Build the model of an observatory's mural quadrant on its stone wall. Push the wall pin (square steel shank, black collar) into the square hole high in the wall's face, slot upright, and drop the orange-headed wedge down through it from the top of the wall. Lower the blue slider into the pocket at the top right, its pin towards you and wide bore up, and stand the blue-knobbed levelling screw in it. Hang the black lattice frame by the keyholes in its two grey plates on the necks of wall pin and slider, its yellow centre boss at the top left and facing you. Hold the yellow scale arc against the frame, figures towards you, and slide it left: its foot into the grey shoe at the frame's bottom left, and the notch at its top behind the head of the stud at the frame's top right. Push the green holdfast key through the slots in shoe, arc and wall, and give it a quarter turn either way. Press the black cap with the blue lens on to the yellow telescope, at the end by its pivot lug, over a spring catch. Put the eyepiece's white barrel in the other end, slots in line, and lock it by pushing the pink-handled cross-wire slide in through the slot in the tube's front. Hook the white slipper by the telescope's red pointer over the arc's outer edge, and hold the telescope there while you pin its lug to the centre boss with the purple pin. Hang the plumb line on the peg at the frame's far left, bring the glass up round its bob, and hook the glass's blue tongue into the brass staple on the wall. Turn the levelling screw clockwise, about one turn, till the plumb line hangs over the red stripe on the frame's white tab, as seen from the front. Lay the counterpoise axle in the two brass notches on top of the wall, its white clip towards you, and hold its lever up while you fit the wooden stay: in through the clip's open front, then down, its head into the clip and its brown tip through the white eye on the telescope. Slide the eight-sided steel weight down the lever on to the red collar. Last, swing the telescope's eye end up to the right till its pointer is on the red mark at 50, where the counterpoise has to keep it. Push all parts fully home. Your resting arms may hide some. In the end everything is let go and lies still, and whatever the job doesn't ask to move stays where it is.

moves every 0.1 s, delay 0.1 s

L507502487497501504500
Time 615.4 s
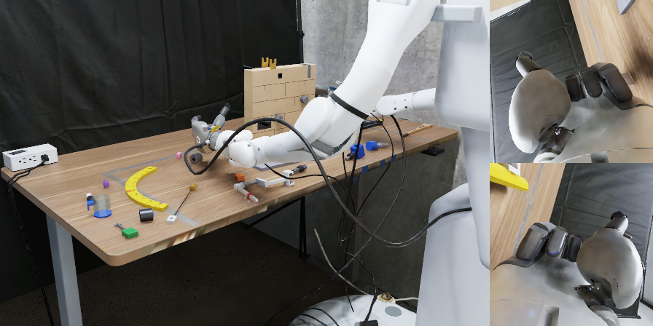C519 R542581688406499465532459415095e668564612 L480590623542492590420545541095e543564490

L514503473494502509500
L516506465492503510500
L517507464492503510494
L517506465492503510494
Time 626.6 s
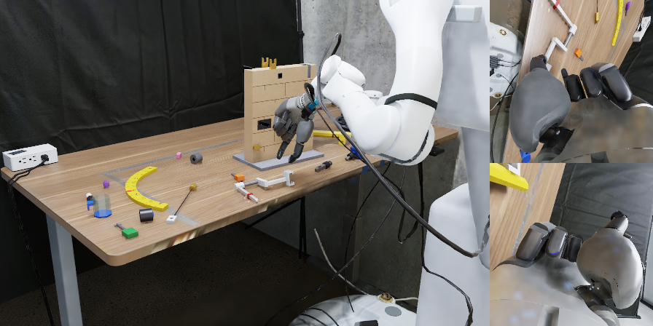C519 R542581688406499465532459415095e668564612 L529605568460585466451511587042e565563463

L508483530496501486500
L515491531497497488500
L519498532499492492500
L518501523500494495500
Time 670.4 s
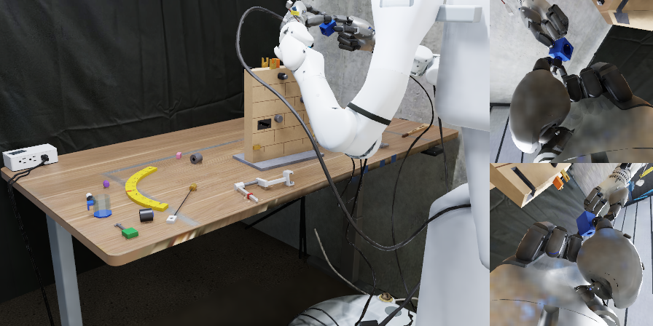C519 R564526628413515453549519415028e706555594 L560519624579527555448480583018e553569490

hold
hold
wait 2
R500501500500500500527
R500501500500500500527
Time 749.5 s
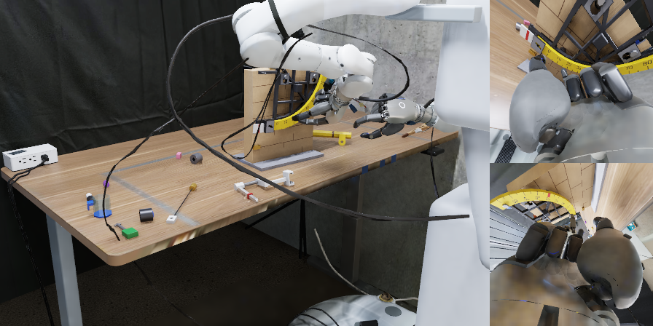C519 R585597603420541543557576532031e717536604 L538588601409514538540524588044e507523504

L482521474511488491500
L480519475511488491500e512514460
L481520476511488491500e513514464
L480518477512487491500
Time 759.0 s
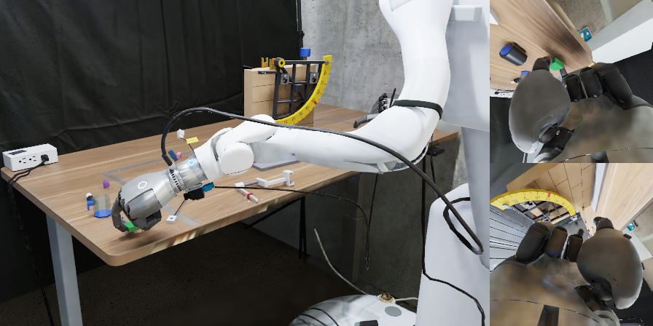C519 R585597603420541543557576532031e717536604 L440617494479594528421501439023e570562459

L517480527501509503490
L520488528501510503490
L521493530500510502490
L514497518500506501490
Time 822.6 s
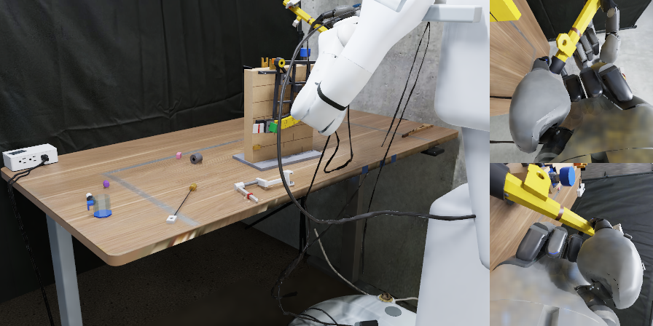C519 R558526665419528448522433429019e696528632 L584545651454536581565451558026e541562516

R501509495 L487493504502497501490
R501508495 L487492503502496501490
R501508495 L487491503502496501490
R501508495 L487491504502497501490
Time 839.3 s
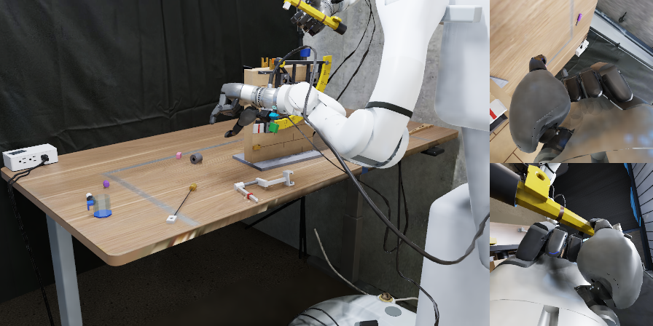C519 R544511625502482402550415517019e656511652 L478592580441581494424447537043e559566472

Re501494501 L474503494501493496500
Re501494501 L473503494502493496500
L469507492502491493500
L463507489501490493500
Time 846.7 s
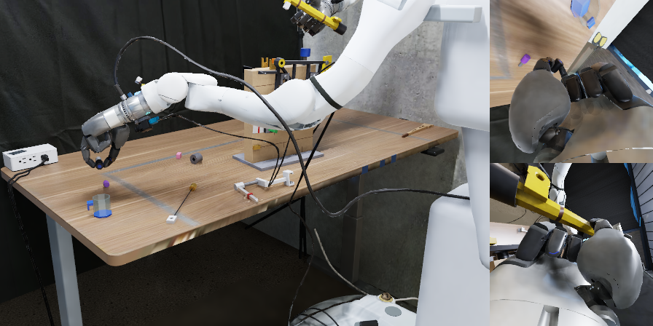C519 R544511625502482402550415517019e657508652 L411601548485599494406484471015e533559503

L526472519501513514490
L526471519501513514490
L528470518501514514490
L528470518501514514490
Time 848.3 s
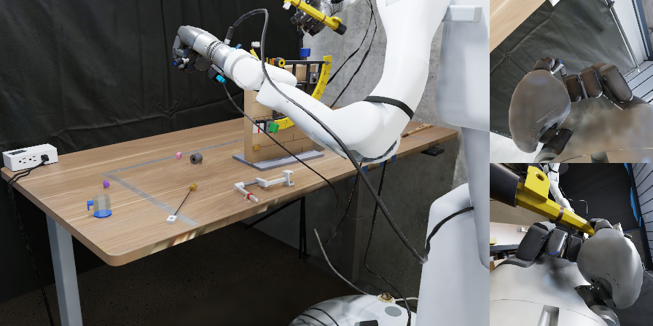C519 R544511625502482402550415517019e657508652 L460541582429555544452416526015e555561465

L533459518502514514490
L532458518502514514490
L532459518502513514490
L532458519502513514490
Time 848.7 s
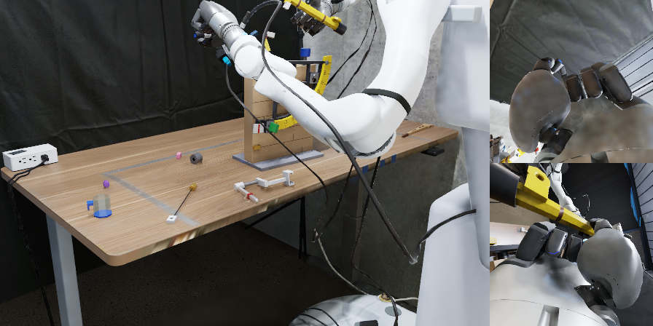C519 R544511625502482402550415517019e657508652 L474525590430539559474408530015e551557462

L532456520503514515490
L532455520503514515490
L532457520503514515490
L532457520503514515490
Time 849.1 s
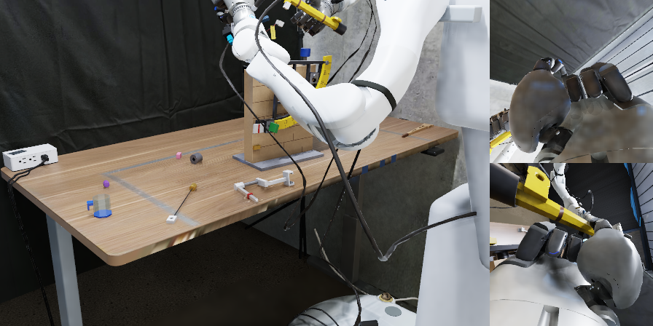C519 R544511625502482402550415517019e657508652 L487507598437522574500404529015e543552463

L532458520503514514490
L534458520503514514490
L535459521504513515490
L536459521504513515490
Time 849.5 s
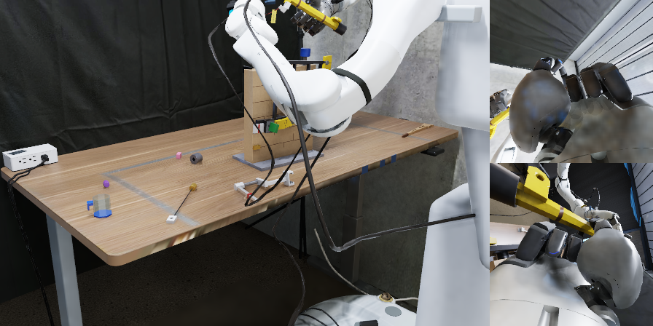C519 R544511625502482402550415517019e657508652 L503490607452505587527406520015e530546471

L537459521503514515490
L537457520503514515490
L521473512502508509490
L507489504501502504490
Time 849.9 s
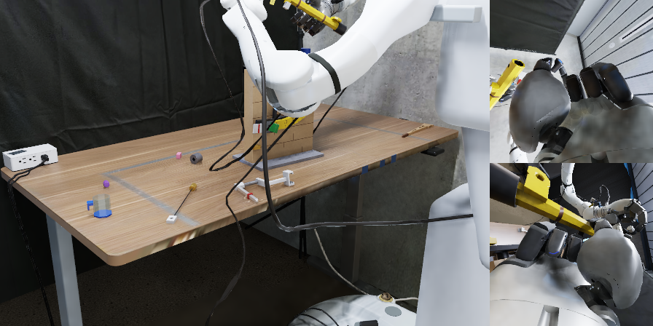C519 R544511625502482402550415517019e657508652 L514477613465496593543411512015e522541477

hold
hold
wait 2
L496507503
L492513505
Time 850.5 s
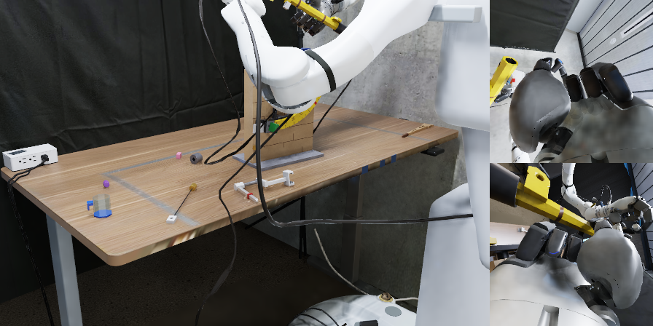C519 R544511625502482402550415517019e657508652 L514478613465495593544411512015e521541479

L489517506499500499490
L490517506
L491516505499500499490
L492514505
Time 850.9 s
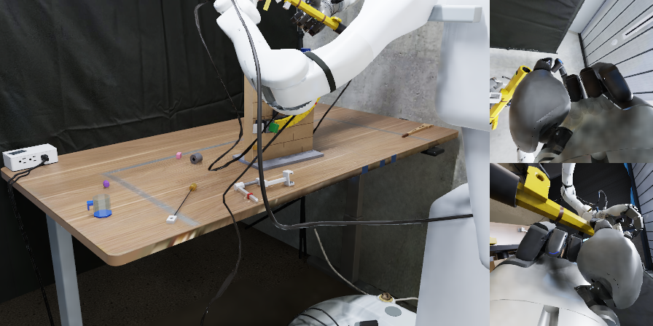C519 R544511625502482402550415517019e657508652 L510485615465497594544411513015e521542480

L493510504
L496506502
L496504501
L496505502499500499490
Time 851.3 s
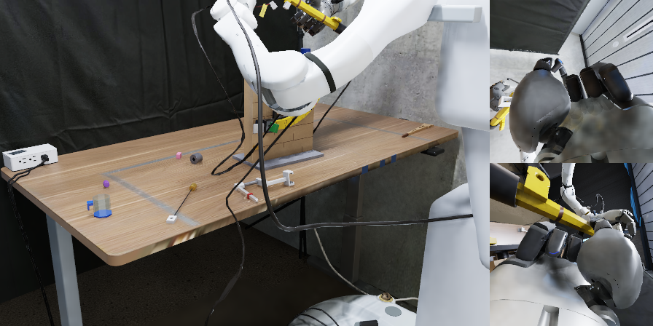C519 R544511625502482402550415517019e657508652 L508488616465497594543411513015e522542481

L496507503
L496506502
L496507502
L497505502
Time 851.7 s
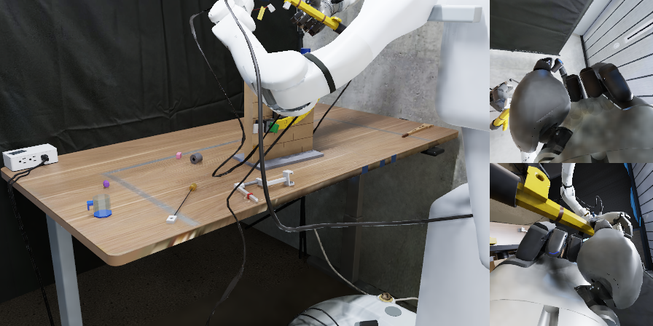C519 R544511625502482402550415517019e657508652 L507490617465498594543411514015e522542481

L498502501
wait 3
L503501501
L506503501
L506504502
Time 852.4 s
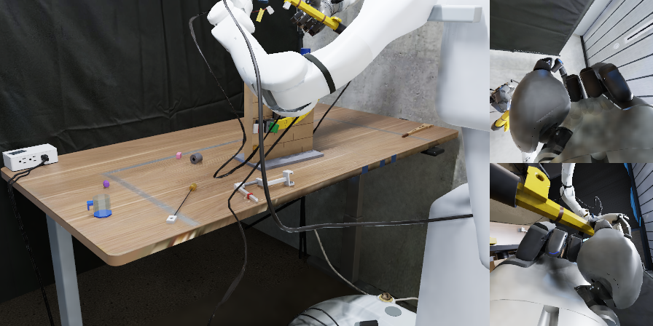C519 R544511625502482402550415517019e657508652 L507491617465498594543411514015e522543481

L503504503
L502503500
L502502497
L502501499
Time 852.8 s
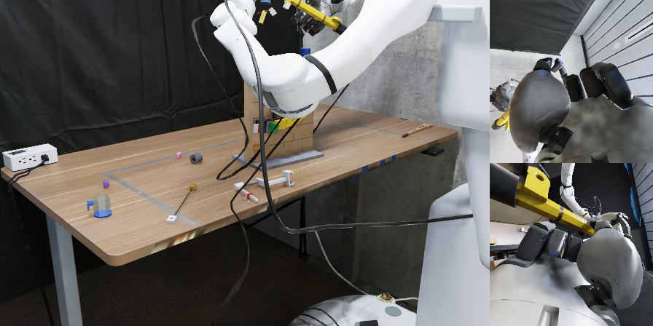C519 R544511625502482402550415517019e657508652 L508492618465498594543411514015e522543481

L502499502
L501501502
L501503501
L502502499
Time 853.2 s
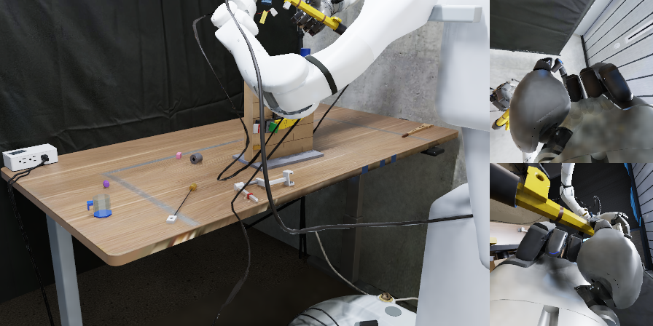C519 R544511626502482402550415516019e657508652 L508492618465498594543411514015e522544481

L504500498
L503500501
L501501503
L502501502
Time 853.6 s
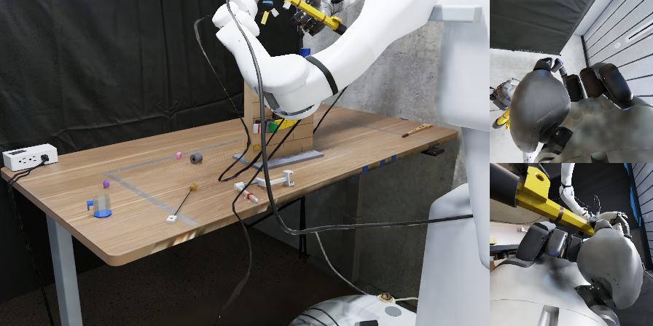C519 R544511626502482402550415517019e657508652 L509492618465498594543411514015e523544481

L504501500
L504502500
L504504500
L504503500
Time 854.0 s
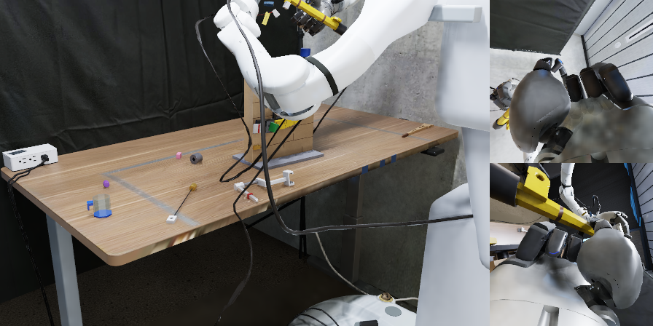C519 R544511625502482402550415516018e657508652 L510493618465498594543411514015e523544481

L505502500
L503502501
L502501500
hold
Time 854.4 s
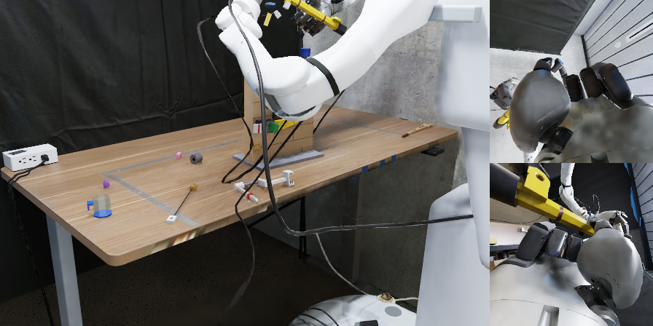C519 R544511625502482402550415516018e657508652 L511493618465498594543411514015e523545481

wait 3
L501501501
L502501502
L503502501
L504503500
L504502500
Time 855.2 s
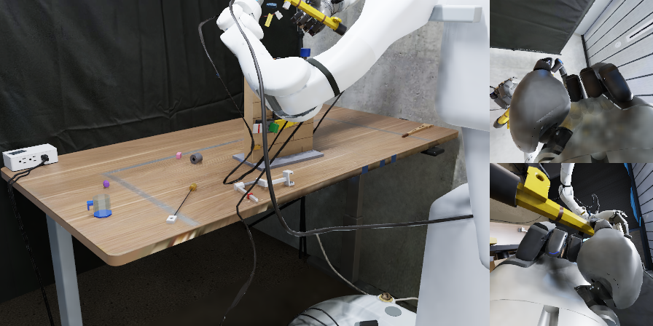C519 R544511625502482402550415517018e657508652 L512494619465498594543411514015e524545481

L505501502
L504502502
L504502501
L505503501
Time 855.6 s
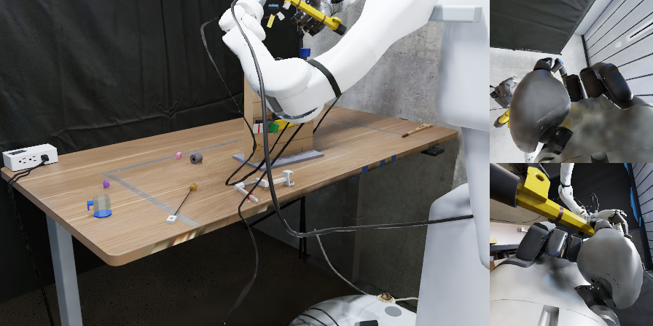C519 R544511626502482402550415516018e657508652 L513494619464498593543411514015e524546481

L507504501
L505503501
L503501501
L504501501
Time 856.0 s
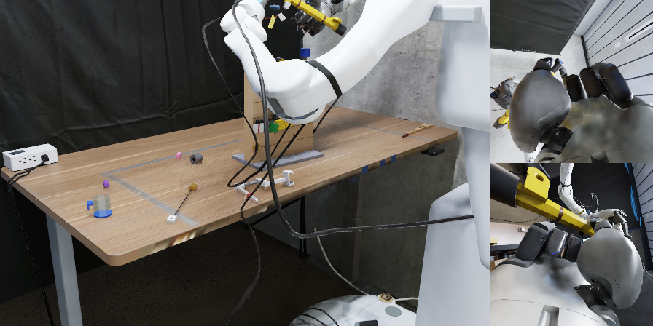C519 R544511626502482402550415516018e657508652 L513494619464498593542411514015e525546481

L504501501
L503501500
L503501500
L503501500
L502501500
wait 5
L501501501500500500524
L501501501500500500524
L501501500500500500517
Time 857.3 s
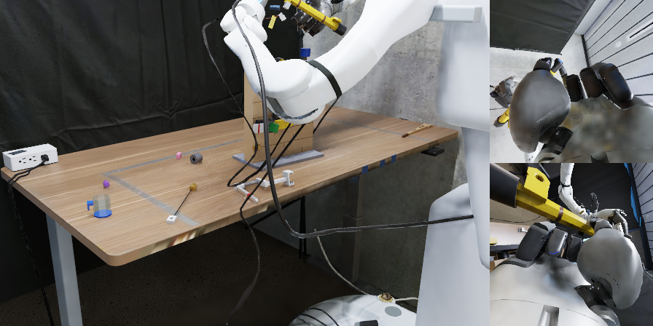C519 R544511625502482402550415516018e657508652 L515495619466498594543411514031e524546481

L496498499
L496498500
L497498500
L497499500
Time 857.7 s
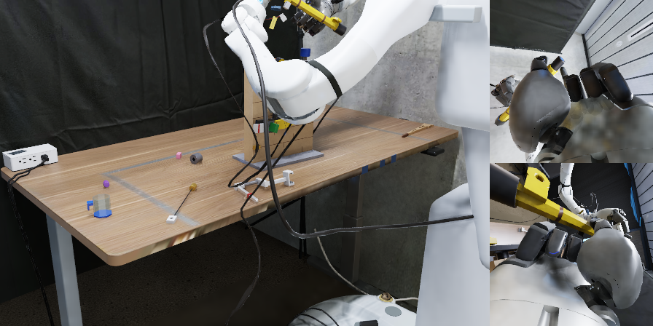C519 R544511625502482402550415516018e657508652 L515495619465498594543411514033e525546480

L495499490
L493498483
L493500482
L497501490
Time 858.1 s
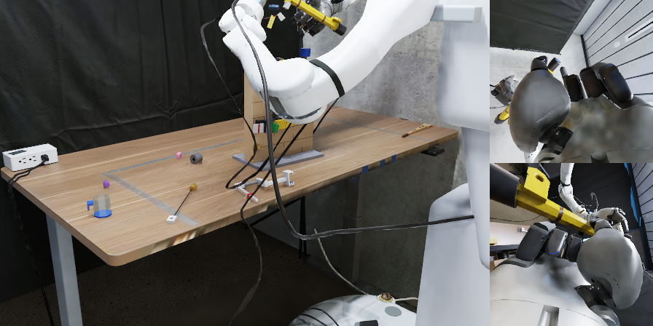C519 R544511625502482402550415516018e657508652 L512494614465497593542410514033e525545477

L498502492
L498501491
L497501490
L498501492
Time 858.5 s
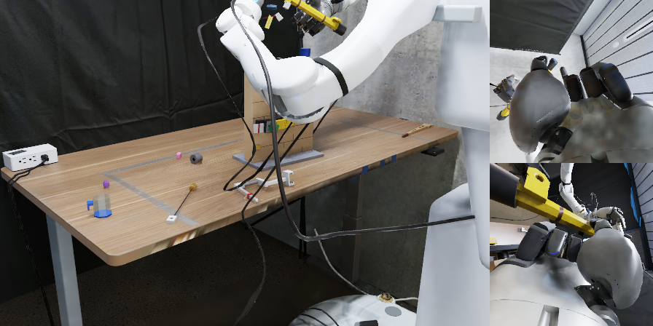C519 R544511625502482402550415516018e657508652 L511494611464498593542411514033e526544474

L499501493
L499500493
L499500492
L499501494
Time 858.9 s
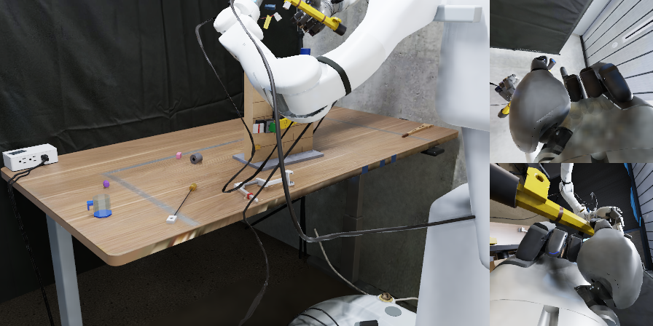C519 R544511625502482402550415516018e657508652 L510494608464498593542411514033e527543471

L500501498
hold
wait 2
L494514501498498495500
L487527502497495489500
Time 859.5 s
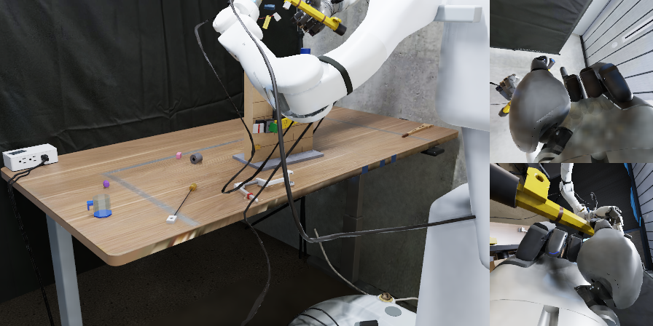C519 R544511625502482402550415516018e657508652 L508497608462500593538409516033e529544470

L486531502497495488500
L487532503497495487500
L484533503496494486500
L487531503496495488500
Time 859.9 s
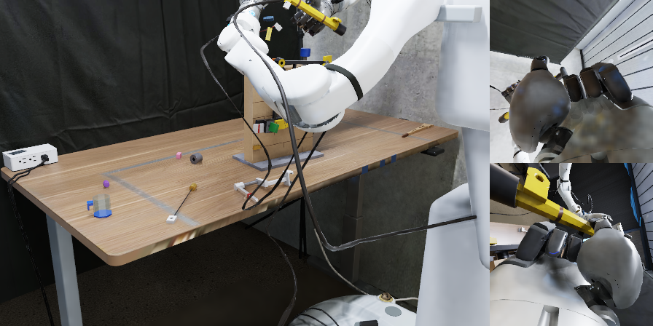C519 R544511625502482402550415516018e657508652 L502507608457511589522405522033e533548469

R502502501504498504490 L487531503497495488500
R503503502509496508490 L485533504497495486500
R504503500509496508490 L486531503497495487500
R505503500509497508490 L487531503497495488500
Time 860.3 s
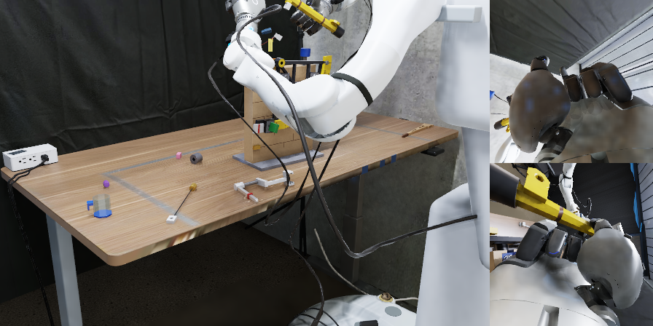C519 R544512626506492401556418510018e657508652 L496519610453522586504404527033e537552469

R505503501510496509490 L485533504497494487500
R505503501508496508490 L487530504497495488500
R505503501509496508490 L487529504497495487500
R505505501510496509490 L485532504496494486500
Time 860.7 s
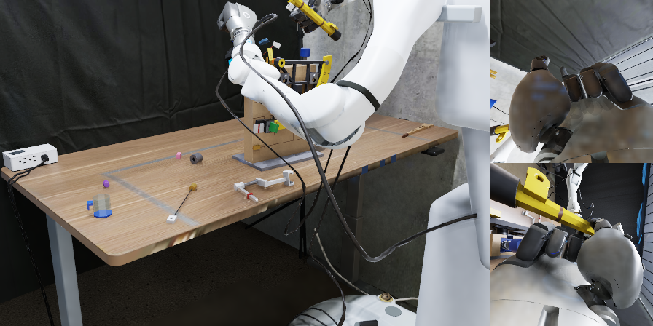C519 R546513627511507401566425502018e659509652 L490530611451533581486406531033e541556470

R504504501508497508490 L487529504497495488500
R505504501509497508490 L488529504497495488500
R506504502510496509490 L485532504497494487500
R505503501509496508490 L487527504497495489500
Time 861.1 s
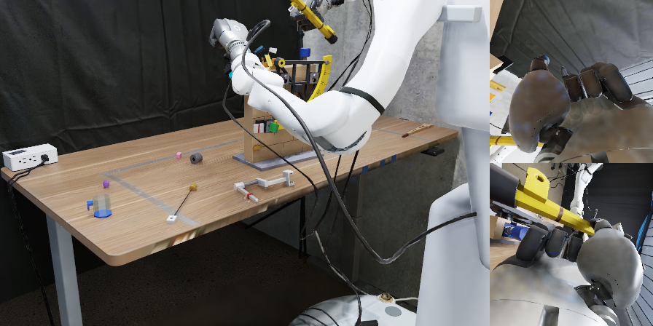C519 R547515628514523404575434495018e661509652 L484542612452546575467412533033e544559473

R505504501509497508490 L487527504497495488500
R505504501510496509490 L485528505497494487500
R505504501509496507490 L488526504498495489500
R505504501509496507490 L488526505498495489500
